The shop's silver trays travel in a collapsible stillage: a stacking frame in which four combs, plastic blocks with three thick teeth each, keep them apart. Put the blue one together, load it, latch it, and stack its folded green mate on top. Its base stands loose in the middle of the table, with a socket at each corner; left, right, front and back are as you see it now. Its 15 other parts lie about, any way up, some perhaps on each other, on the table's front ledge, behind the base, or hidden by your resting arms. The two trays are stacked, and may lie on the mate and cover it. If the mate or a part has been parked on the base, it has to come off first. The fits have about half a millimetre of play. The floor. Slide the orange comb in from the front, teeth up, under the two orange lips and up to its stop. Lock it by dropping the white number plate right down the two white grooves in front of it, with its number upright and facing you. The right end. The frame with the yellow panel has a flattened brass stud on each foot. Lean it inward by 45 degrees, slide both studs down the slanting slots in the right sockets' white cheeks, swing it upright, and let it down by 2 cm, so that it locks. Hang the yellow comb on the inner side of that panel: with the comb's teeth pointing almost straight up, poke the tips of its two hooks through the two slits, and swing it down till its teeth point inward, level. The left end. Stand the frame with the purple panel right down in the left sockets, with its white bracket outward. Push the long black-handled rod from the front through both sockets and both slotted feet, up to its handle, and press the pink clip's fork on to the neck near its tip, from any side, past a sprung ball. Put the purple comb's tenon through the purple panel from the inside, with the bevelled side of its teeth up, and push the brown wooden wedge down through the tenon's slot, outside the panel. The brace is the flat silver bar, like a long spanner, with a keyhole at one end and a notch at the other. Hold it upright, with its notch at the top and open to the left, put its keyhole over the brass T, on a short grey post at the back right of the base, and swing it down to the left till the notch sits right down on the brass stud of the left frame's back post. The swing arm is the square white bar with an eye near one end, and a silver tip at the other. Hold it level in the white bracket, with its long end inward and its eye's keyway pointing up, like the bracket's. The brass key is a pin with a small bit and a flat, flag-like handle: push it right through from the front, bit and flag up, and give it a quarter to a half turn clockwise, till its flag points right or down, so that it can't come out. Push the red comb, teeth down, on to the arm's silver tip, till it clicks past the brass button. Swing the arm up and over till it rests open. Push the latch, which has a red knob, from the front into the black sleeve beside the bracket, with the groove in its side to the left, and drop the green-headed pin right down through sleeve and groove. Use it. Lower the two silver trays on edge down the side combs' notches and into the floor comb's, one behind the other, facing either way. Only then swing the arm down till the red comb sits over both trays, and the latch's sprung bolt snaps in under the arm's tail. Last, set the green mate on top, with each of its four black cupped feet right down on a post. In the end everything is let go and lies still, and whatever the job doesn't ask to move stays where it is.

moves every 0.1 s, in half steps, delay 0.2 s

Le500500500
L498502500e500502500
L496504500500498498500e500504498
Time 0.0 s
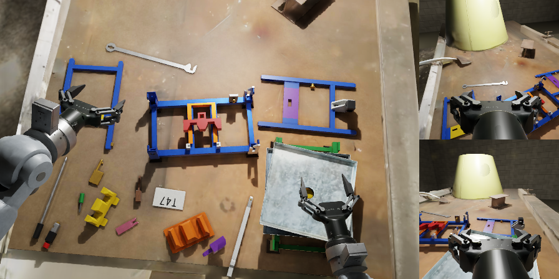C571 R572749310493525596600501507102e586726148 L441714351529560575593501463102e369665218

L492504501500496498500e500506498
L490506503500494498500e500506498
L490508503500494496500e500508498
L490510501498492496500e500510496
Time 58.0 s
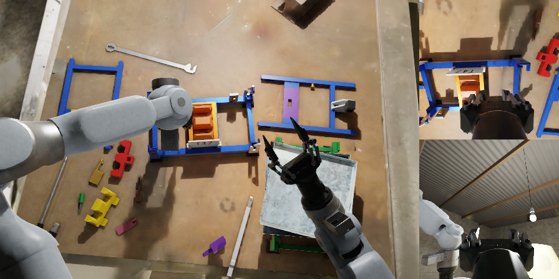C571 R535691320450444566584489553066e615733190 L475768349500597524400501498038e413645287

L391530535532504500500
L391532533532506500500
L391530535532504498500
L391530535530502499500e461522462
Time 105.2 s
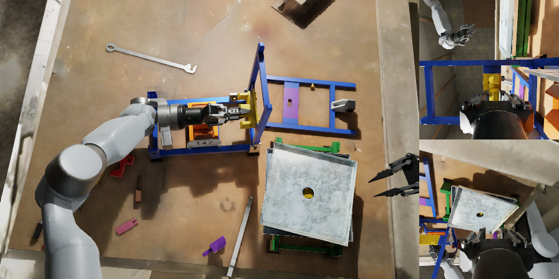C571 R598736297437576484520496402033e651653221 L530758354600501506499600500022e430692290

L504500498
L504500498
L504500498
L504500498
L504500498
L504500498
L504500498
L504500498
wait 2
L502500498500500500520
L502500500500500500520
L500498500500500500517
L491498507502498500506
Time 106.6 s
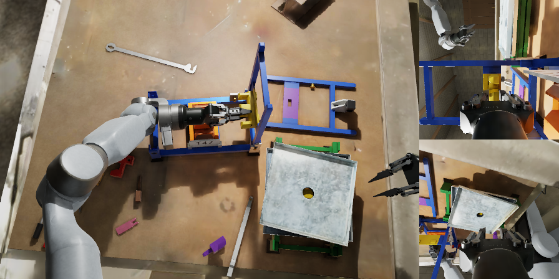C571 R598736297437576484520496402033e651653221 L531758354600501505499600500030e430692290

L489498507
L489500509
L489500507
L475500507
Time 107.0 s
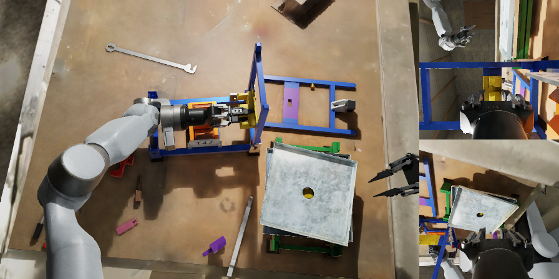C571 R598736297437576484520496402033e651653221 L532758353600500505500600500041e431692290

L460500505
L438502507
L430500504
L442500507
L457500507
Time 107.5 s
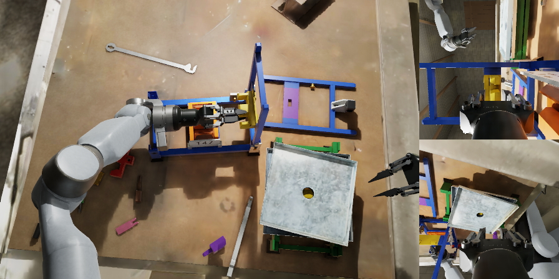C571 R598736297437576484520496402033e651653221 L525758353600500504500600500041e428691290

L477498507
L481500508
L487500508
L487500508
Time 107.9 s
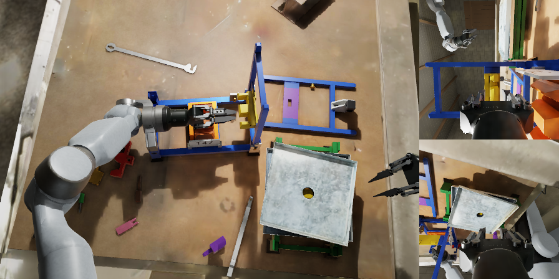C571 R598736297437576484520496402033e651653221 L519758353600500505500600500041e425691289

L487500508
L489500505
L489500505
L491500505
L493500505
L492500503
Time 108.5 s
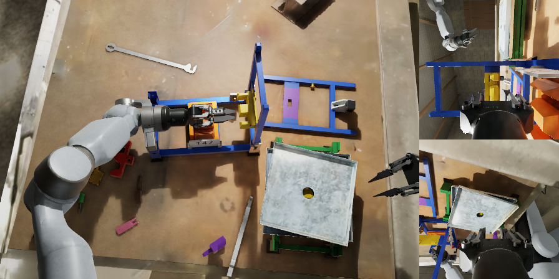C571 R598736297437576484520496402033e651653221 L519758353600500505500600500041e425691289

L492500503
L492500503
L493500505
L493500505
L493500505
L493500505
L493500505
L494500503
L494500501
L494500501
L496500502
L496500502
L496500502
L496500502
L496500502
L496500502
L496500502
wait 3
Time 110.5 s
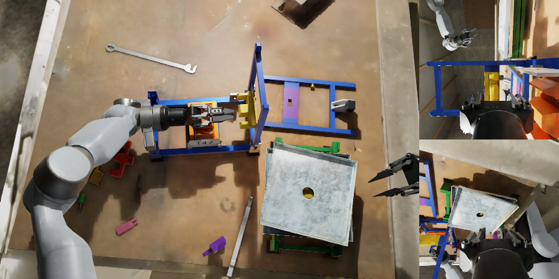C571 R598736297437576484520496402033e651653221 L518758353600500505500600500041e425691289

hold
L495504509503498508474
L492506515506498513474
L485508530511498523481
L480516539514496533494
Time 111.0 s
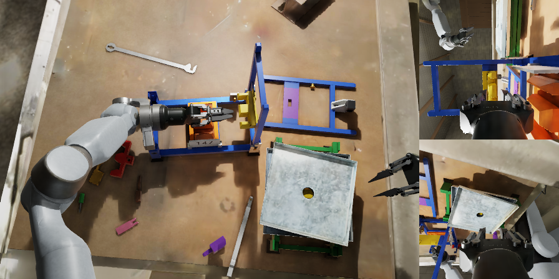C571 R598736297437576484520496402033e651653221 L517759354600503506497600501034e424690289

L472516554519494542500
L470520556522494548500e494420515
L472518558522496548500e506420517
L470526554520496550500
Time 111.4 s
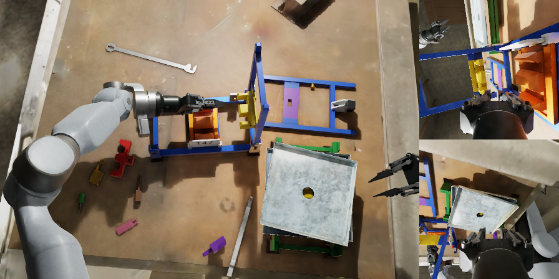C571 R598736297437576484520496402033e651653221 L511763363596527511472595511015e420680290

L472526554520496552500
L474522553522496550500
L476520555522496550500
L474526553520496550500
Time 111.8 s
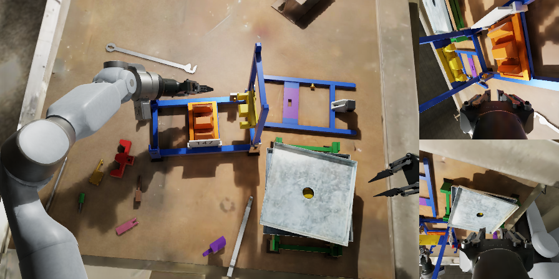C571 R598736297437576484520496402033e651653221 L502769379575561525434571524015e422664293

L476524555522496550500
L472526556522496550500
L475524547519496544500
L477520545517496540500
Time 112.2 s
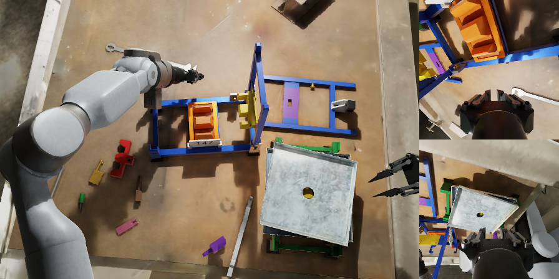C571 R598736297437576484520496402033e651653221 L494774392546579539412537530015e431657296

L480516539514498533500
L488512532511498527500
L486512520506498519500
L497508512505500511500
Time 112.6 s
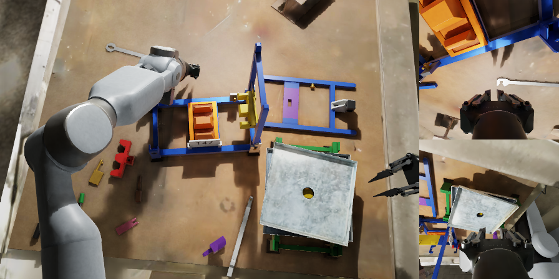C571 R598736297437576484520496402033e651653221 L489777401522584550405508530015e441656299

L497506506503500506500
L502506498
L504504498
L504504496
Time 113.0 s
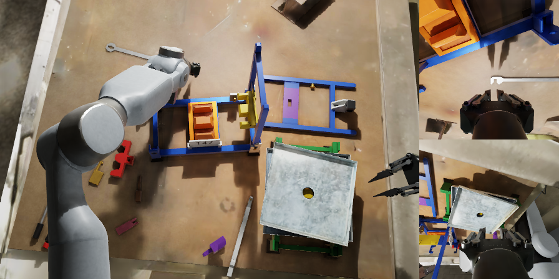C571 R598736297437576484520496402033e651653221 L487778404516583553404500529015e445657299

L504504496
L504504496
L504504496
L504504496
L504504496
L504504496
L504504496
L502504498
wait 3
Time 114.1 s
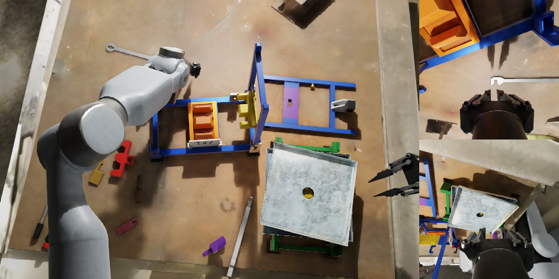C571 R598736297437576484520496402033e651653221 L487778404516583553404500530015e445658299

hold
L505512507
L508526515
L508532519
L505526522
L502512518
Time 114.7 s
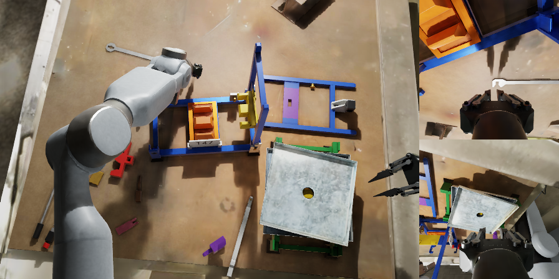C571 R598736297437576484520496402033e651653221 L489782405516584552405500530015e448661300

L502508514
L502510514
L503508508e496524498
L501506508e494522497
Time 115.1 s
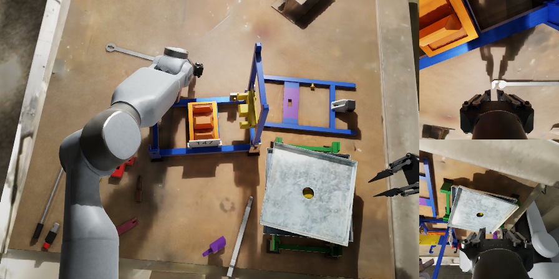C571 R598736297437576484520496402033e651653221 L489785408516584553405499530015e451667300

L499506510
L499508508
L502504502
L500502496
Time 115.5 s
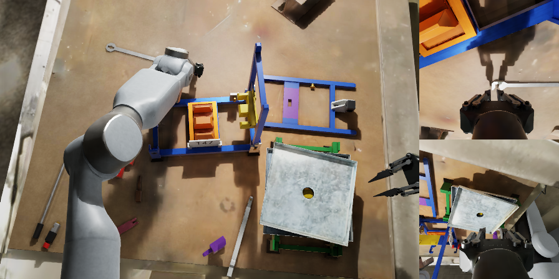C571 R598736297437576484520496402033e651653221 L490788409516584553405499530015e451671299

L497502494
L495502493
L497502494
L498502496e488506497
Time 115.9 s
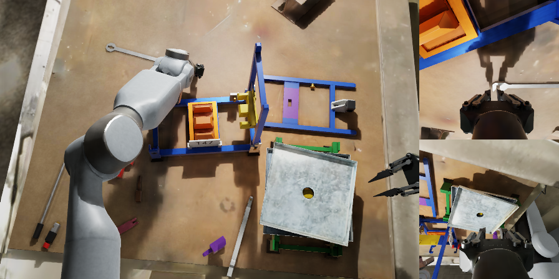C571 R598736297437576484520496402033e651653221 L490789409516583553405499530015e451672299

L498502496e490508497
L498502496
hold
hold
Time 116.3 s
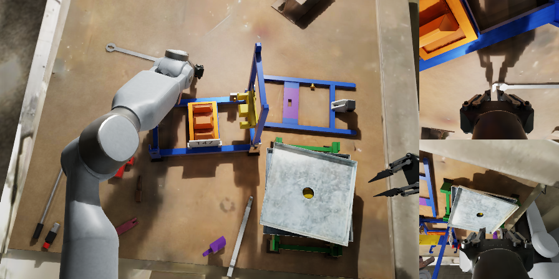C571 R598736297437576484520496402033e651653221 L490789408516583553405499530015e449672299

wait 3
L498502496
L497502494
L497502492
L499500490
L499500492
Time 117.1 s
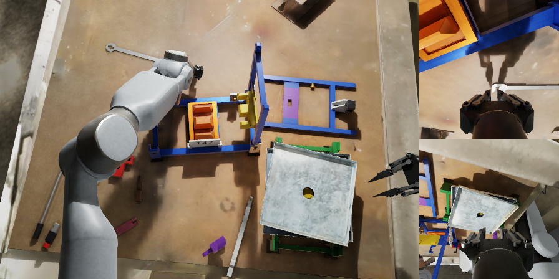C571 R598736297437576484520496402033e651653221 L489789408516583553404499530015e448671299

hold
hold
hold
L502500500500500500485
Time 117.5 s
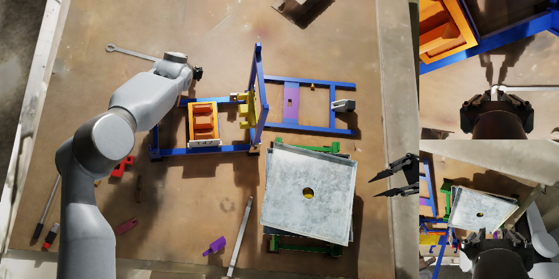C571 R598736297437576484520496402033e651653221 L489789407516583553404499530015e447670299

L502500500500500500485
L500500502500500500492
L500500502500500500492
L500500502500500500492
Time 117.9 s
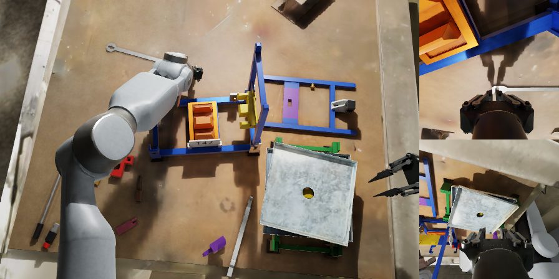C571 R598736297437576484520496402033e651653221 L489789406516584553404500529008e447670299

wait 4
L500484496
L499470492
L497458494
L497456494
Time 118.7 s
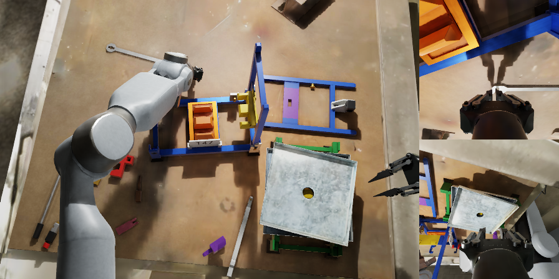C571 R598736297437576484520496402033e651653221 L489788405516584552404500530009e447669299

L502472496
L502488502
L502496504
L501494506
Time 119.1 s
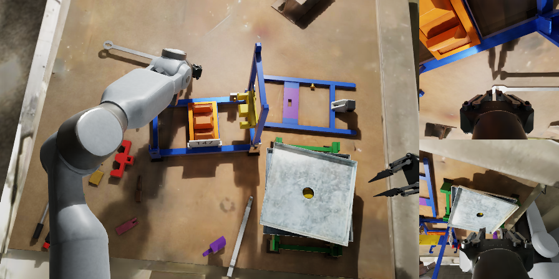C571 R598736297437576484520496402033e651653221 L488782404516584552405499530009e443663299

L501492506
L501492506
L501492506
L501492506
L501492506
L501494506
L500496504
hold
